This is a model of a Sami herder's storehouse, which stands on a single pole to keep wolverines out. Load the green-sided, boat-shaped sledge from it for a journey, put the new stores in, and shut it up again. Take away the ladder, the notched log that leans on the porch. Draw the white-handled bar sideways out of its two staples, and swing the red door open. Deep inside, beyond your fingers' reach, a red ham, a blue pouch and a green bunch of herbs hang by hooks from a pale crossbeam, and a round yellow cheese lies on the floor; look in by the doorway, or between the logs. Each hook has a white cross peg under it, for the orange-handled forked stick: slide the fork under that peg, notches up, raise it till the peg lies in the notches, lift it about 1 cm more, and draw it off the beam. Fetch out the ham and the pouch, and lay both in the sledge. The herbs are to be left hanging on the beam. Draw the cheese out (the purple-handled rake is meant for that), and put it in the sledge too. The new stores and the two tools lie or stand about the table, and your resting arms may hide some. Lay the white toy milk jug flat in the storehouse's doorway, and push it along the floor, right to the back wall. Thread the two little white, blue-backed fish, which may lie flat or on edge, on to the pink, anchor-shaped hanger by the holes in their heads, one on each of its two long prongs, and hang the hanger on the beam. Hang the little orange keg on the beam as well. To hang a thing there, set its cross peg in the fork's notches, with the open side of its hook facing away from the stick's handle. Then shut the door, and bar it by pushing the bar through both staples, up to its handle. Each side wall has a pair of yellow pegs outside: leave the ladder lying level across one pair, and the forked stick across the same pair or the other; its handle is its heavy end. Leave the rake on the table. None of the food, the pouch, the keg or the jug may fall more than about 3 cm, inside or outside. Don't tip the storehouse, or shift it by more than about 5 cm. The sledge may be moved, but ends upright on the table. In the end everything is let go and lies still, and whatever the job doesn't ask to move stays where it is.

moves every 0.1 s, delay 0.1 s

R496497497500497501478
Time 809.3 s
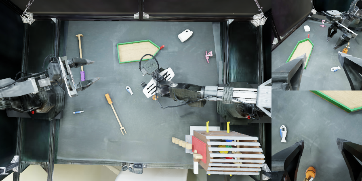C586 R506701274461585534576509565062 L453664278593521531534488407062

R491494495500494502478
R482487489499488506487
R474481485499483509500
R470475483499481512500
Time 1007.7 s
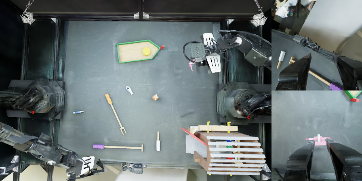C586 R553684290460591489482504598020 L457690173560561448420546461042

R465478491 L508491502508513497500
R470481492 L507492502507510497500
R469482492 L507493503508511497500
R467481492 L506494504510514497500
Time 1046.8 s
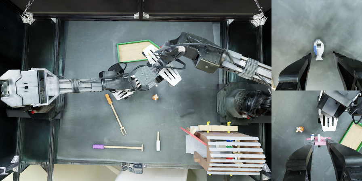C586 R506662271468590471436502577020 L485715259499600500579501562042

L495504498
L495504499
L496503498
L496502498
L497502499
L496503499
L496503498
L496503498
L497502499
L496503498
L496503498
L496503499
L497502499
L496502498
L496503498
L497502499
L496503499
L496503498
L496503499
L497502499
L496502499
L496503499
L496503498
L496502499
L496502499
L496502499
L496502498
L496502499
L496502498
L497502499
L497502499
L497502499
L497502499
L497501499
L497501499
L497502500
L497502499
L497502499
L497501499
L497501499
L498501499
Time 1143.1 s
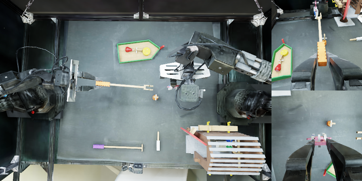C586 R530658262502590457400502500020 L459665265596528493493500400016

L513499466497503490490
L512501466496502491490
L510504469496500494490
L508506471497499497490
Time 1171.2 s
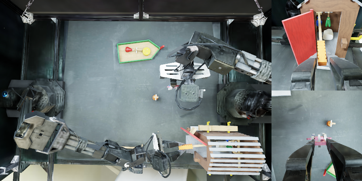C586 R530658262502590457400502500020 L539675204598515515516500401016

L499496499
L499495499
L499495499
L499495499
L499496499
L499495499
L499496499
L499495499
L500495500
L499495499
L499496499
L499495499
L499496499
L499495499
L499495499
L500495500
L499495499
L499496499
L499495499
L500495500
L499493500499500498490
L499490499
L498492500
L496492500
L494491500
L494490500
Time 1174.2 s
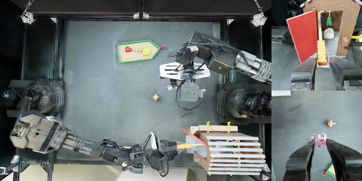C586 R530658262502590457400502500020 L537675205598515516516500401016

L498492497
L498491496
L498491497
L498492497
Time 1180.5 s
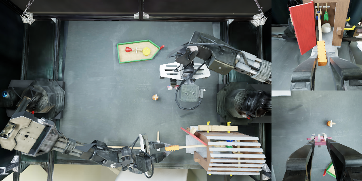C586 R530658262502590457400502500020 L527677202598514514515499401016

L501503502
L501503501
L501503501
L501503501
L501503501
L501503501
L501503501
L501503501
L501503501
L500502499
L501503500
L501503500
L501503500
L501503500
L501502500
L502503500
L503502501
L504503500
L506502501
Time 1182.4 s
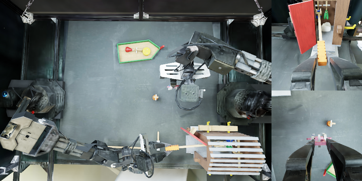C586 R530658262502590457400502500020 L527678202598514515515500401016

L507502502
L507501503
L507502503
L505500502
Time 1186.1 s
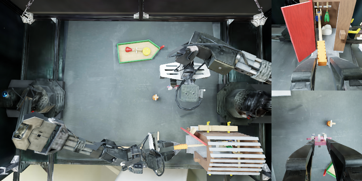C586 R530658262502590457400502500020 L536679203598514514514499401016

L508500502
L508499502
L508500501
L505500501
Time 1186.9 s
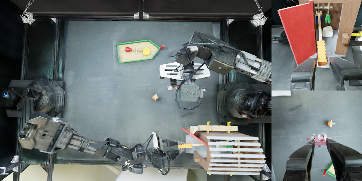C586 R530658262502590457400502500020 L540679204598514514515499401016

hold
L500497500
L500496500
L500494500499501499490
L500492500
L499490501
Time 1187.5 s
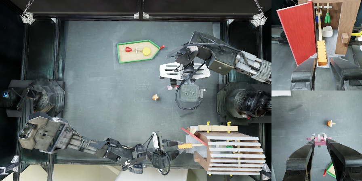C586 R530658262502590457400502500020 L540679203598514514514500401016

L499489501
L498489500
L497486500
L497487500499500498490
L496485500
L496485500
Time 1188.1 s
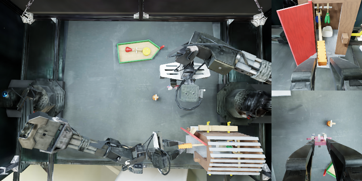C586 R530658262502590457400502500020 L540679203598514514514500401016

L495484500
L496485500
L496486499
L496488499
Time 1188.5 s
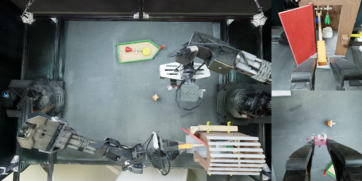C586 R530658262502590457400502500020 L540678204598514514514499401016

L496488499
L497487499
L496488499
L497491500
L498492499
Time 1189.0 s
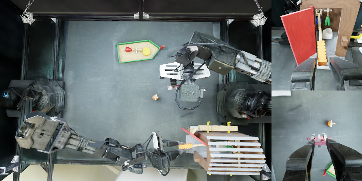C586 R530658262502590457400502500020 L539677204598514514514499401016

L498493499
L498493499
L498493499
L498493499
L498493499
L498493500
L499497500
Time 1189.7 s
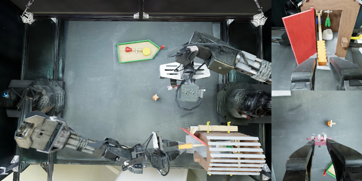C586 R530658262502590457400502500020 L539676204598513514514499401016

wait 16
L498499499
L497498499
L495499499
L495500499
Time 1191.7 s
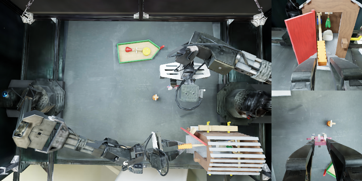C586 R530658262502590457400502500020 L539675204598513514514499401016

L495499499
L495499499
L495499499500501501490
L495499499
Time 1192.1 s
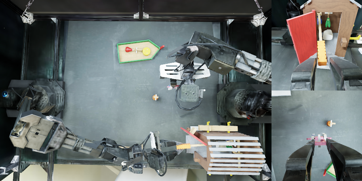C586 R530658262502590457400502500020 L537674204598513514514499401016

L495500499
L494500498
L494501498501501501490
L494501498
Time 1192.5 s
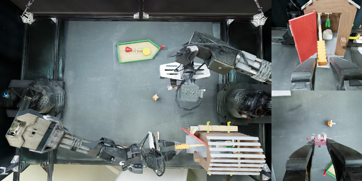C586 R530658262502590457400502500020 L535673204598513513514499401016

L497501499
L498502500
L499502499
L500502499
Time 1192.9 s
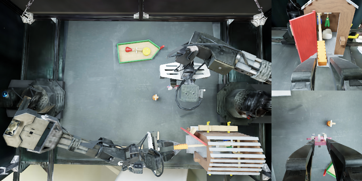C586 R530658262502590457400502500020 L534673204598514513513499401016

hold
hold
hold
L500502499
hold
L500502499
hold
hold
L500502499
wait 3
L497502499
L494503497
L487506493500499500490
L482505491
L477506490
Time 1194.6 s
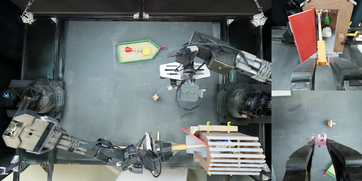C586 R530658262502590457400502500020 L532675203598514513513500401016

L474505489
L471506489
L469507488
L465506490
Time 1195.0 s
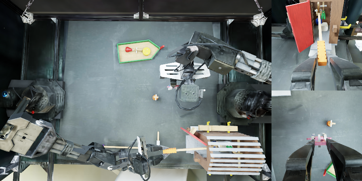C586 R530658262502590457400502500020 L523678198598514513514500401016

L463505492
L460502495
L458501497
L470500499
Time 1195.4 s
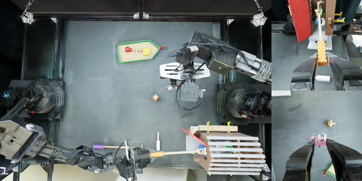C586 R530658262502590457400502500020 L510679195598513513513499401016

L470500502
L465502503
L469502503
L466502503
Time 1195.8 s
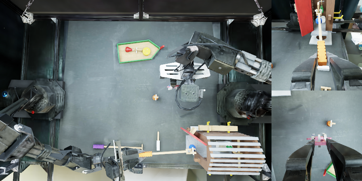C586 R530658262502590457400502500020 L499678195598513514514499401016

L463503509
L471502509
L478500519501501500490
L482497531501503500490
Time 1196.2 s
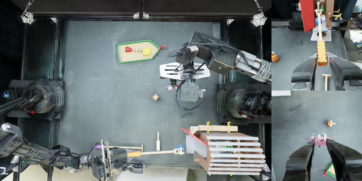C586 R530658262502590457400502500020 L488677196598512513513499401016

L484496538501503501490
L486497542502503501490
L485498543502503501490
L485498543502503501490
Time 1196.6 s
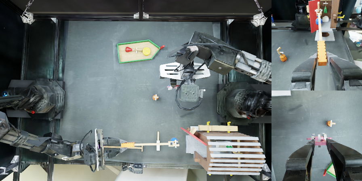C586 R530658262502590457400502500020 L482674207599512508508498400016

L485498543502504502490
L485499542502504502490
L484500542502504502490
L484501541502504502490
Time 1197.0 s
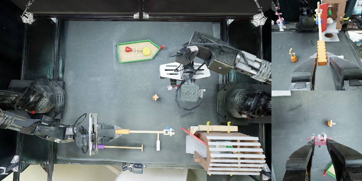C586 R530658262502590457400502500020 L477670220599511503503497400016

L484501541502504502490
L485502538502504502490
L484503539503504503490
L483504539503504503490
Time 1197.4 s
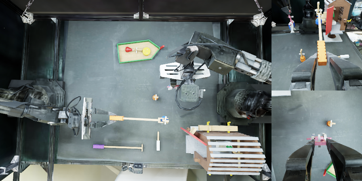C586 R530658262502590457400502500020 L472666234600509497497496400016

L487506530503502503490
L488507529504502504490
L487507528503504504490
L484508537503501505490
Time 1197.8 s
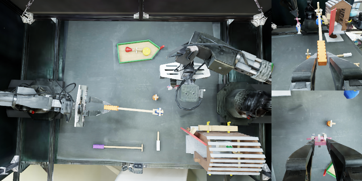C586 R530658262502590457400502500020 L467663243599508492492496400016

L482509539504500507490
L479514535504500510490
L477517537504498512490
L484517526503498510490
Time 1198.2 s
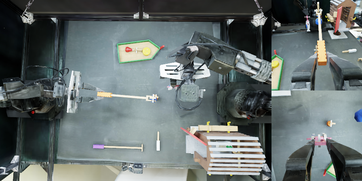C586 R530658262502590457400502500020 L461662256599513492492497400016

L483516525502497511490
L481515526500497512490
L484512528499496510490
L484510530500495510490
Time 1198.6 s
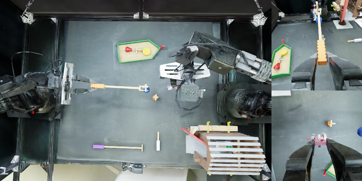C586 R530658262502590457400502500020 L453665264597523495496499400016

L481510531499496511490
L483509529499495509490
L482509532498494510490
L480510532497495511490
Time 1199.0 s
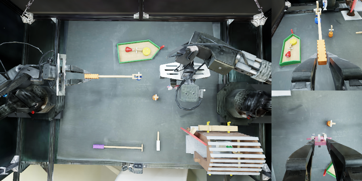C586 R530658262502590457400502500020 L447667273594533500500501400016

L479510535496494511490
L477510537496494510490
L476509537496494510490
L475509538496493510490
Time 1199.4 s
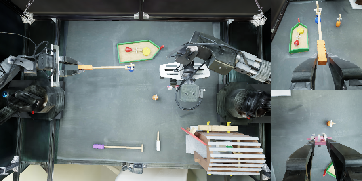C586 R530658262502590457400502500020 L439668282590544505504501400016

L476512538496493510490
L478514535496494509490
L484512527496495507490
L493516519496496504490
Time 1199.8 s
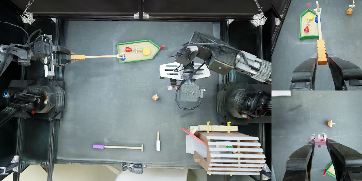C586 R530658262502590457400502500020 L430671293583555510510502401016

L499519514496497502490
L501519513497497501490
L503519508496498501490
L504519504495498500490
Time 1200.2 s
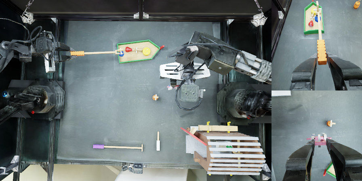C586 R530658262502590457400502500020 L429675297581558512512503401016

L505518502495499500490
L504517501495499499490
L504516501496499499490
L504516500495498500490
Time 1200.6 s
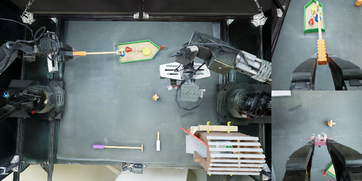C586 R530658262502590457400502500020 L429678298580558511512503401016

L504515500495498500490
L503512500496499500490
L502511501496498499490
L502510501496498499490
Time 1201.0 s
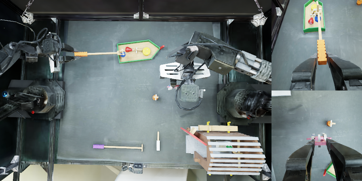C586 R530658262502590457400502500020 L430680298580559512512503401016

L502510500495499499490
L501508500495499500490
L501508499495499500490
L501508500496499500490
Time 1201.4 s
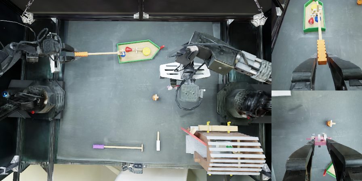C586 R530658262502590457400502500020 L430681298580559512512503401016

L502507500496499499490
L502507500496498499490
L502507500495498499490
L501507500495498500490
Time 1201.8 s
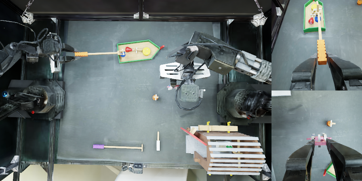C586 R530658262502590457400502500020 L430681298580558512512503401016

L501507500496499500490
L501507500496499500490
L501507500496499499490
L501507501496499499490
